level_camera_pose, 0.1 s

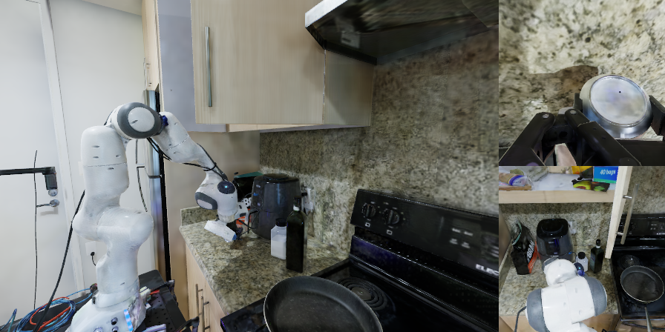R -104 478 959, -4 86 50, -89 -26 38, 63. Camera 539, 0 13 99, 100 1 0
R474620490496586550411474538063

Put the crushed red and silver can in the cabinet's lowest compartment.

R473598487499585552413474541023
